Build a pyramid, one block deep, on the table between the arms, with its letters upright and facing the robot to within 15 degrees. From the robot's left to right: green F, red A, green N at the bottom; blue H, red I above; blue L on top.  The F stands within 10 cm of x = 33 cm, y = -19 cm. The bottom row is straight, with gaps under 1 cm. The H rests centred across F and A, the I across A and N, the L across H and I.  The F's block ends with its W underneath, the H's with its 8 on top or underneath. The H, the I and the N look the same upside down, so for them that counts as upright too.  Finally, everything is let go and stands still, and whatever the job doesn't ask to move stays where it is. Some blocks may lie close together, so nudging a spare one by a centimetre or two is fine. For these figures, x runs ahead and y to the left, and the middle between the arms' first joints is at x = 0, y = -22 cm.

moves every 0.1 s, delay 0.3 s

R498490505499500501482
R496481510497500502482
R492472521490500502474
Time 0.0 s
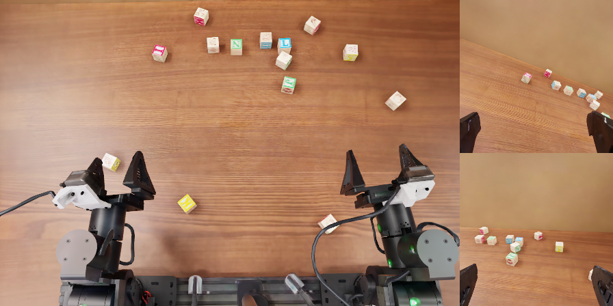C572 R562647299488499599599503512095 L445654296504508600593464500095

R489462529487501503482
R487462544482503504473
R486467553479504504481
R484478562478505503491
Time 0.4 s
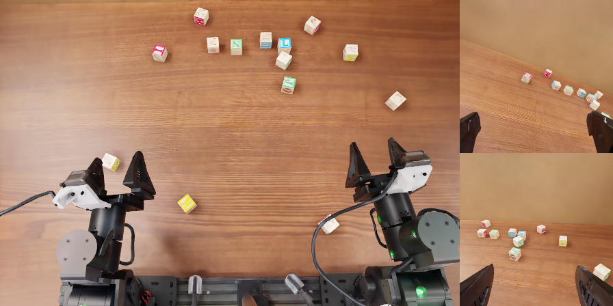C572 R559645303486511598599505514064 L445654296504508600593464500095

R481483565480505502500
R479495567481505501500
R478500568482505500500
R477511567483505499500
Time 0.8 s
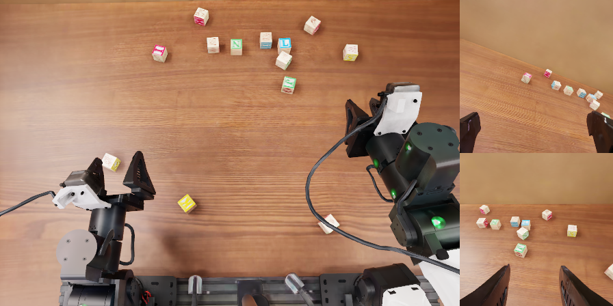C572 R553640321487541590599510510041 L445654296504508600593464500095

R476518566484504499500
R476526563485504498500
R475532561486504497500
R475539556487504496500
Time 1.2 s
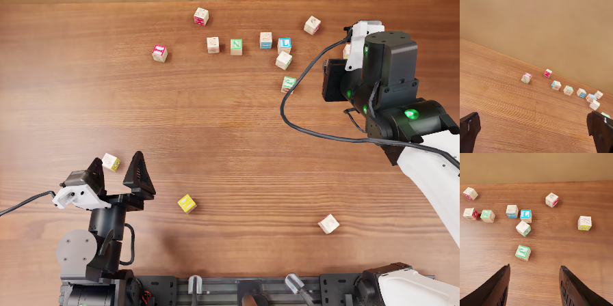C572 R545646343490564576599509505041 L445654296504508600593464500095

R476545552487503495500
R479547546489503495500
R482547542491503496500
R486540534495503497500
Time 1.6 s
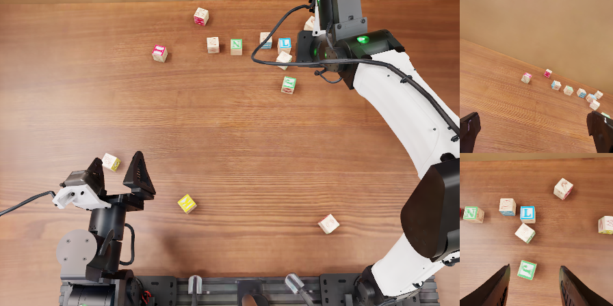C572 R538661362495580560600506501041 L445654296504508600593464500095

R490534529498502497500
R494525522
R496519518
R497511512
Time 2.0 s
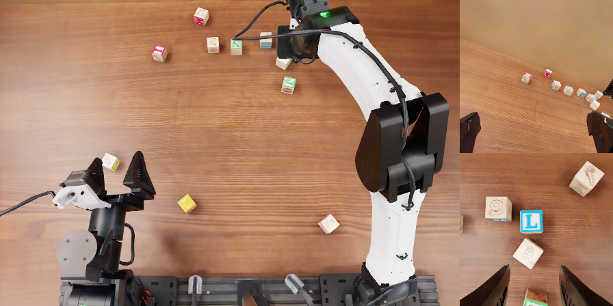C572 R533679374499587549600502499041 L445654296504508600593464500095

R497504510
R497499509
R497497508503501499500
R498499507
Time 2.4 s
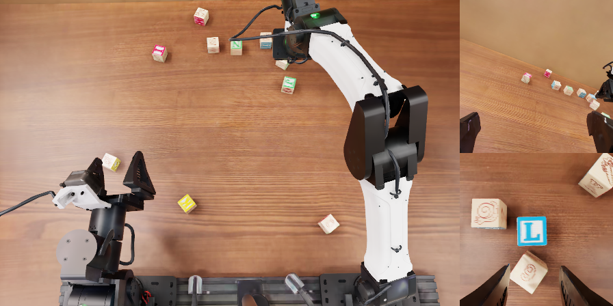C572 R532686377500588547600500499041 L445654296504508600593464500095

R498499507
R497499507
R497500507
R498501506
R498502505
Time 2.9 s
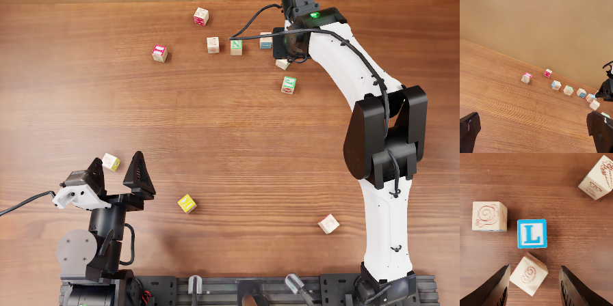C572 R532685378500588548600500499041 L445654296504508600593464500095

R498502505
R498502505
R498502505
R498502505
R498502505
R498502505
R498502505
R497501505
R497500503
R497499503
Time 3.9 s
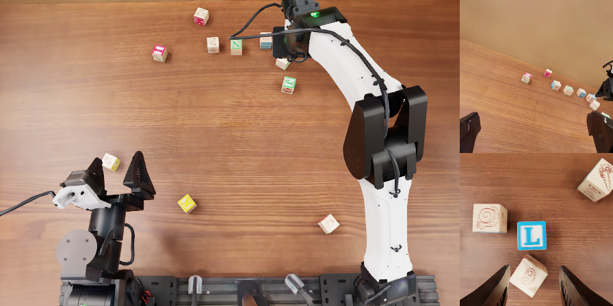C572 R532685378501588548600500498041 L445654296504508600593464500095

R497499503
R497499503
R497499503
R497499502
R497499502
R498500502
R498500502
R498500502
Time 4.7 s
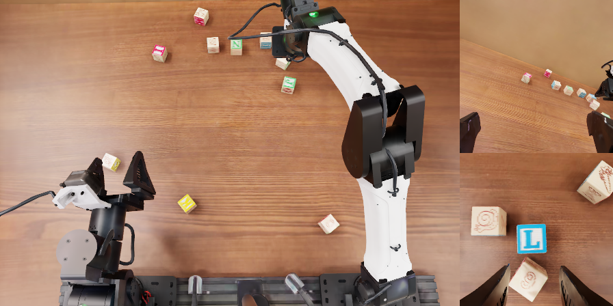C572 R532685379501587549600499498041 L445654296504508600593464500095

R498505510501498501500
R497509518501496501500
R498517519500495500500
R500522515498495500500
R502521509497496500500
R502517507498497501500
R503515502497498500500
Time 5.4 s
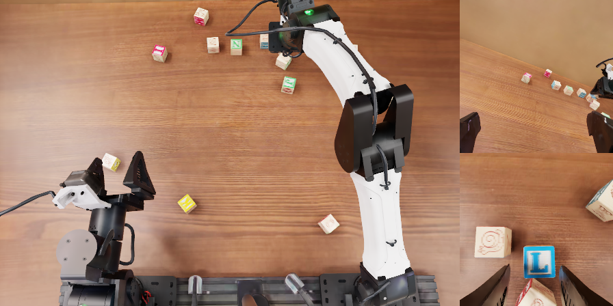C572 R530688385500586551600500500041 L445654296504508600593464500095

R504511500497498500500
R505503500
R504499500
R505499500
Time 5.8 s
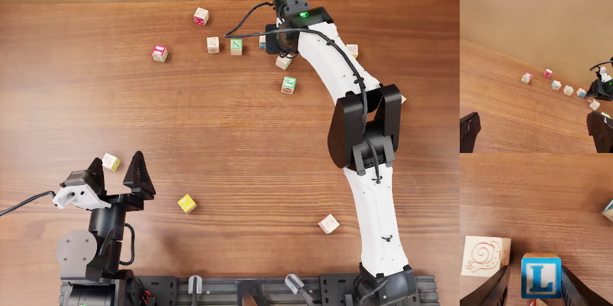C572 R529693387499587550600500501041 L445654296504508600593464500095

R505500499
R505500499
R505500499
R505500499
R505500499
R505500499
R505500499
R505500499
R505500499
R504500499
R503500499
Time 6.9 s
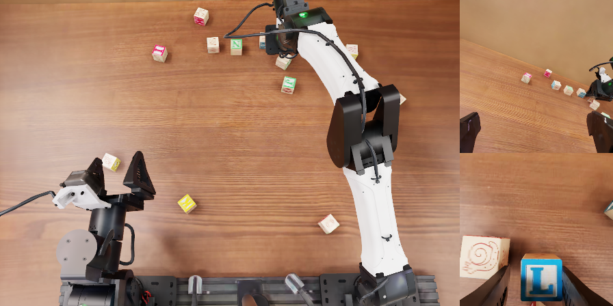C572 R529693387499587550600500502041 L445654296504508600593464500095

hold
hold
hold
R500499499500500500460
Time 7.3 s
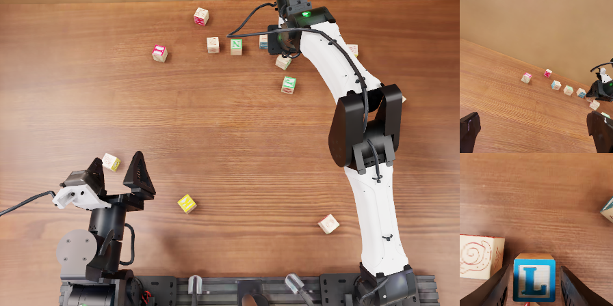C572 R530694387499587549600500503041 L445654296504508600593464500095

R500499500500500500460
R500499499500500500471
R500499500500500500471
R500499499500500500471
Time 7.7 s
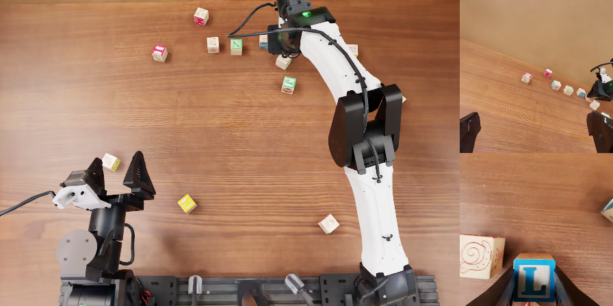C572 R530694387499587549600500503030 L445654296504508600593464500095

R500486500
R500473499
R502452492503507501490
R504437486505513501490
R513439470506525501490
R517439463510535501490
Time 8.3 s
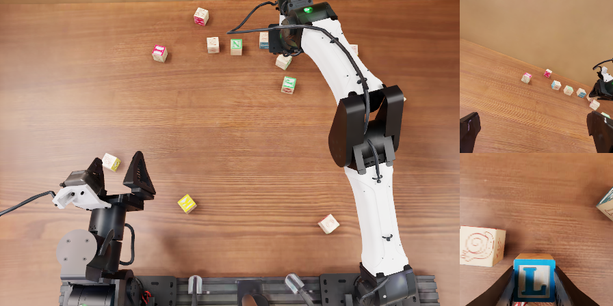C572 R531691386499589546600499503030 L445654296504508600593464500095

R520454453509542501490
R524471447506545500490
R529486447505547500490
R532493448505549499490
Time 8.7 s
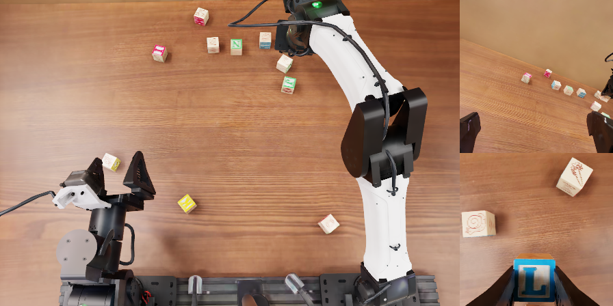C572 R536679376510589545598499481030 L445654296504508600593464500095

R532494450507549499490
R530494451509548499490
R528498453509547498490
R527502455509545498490
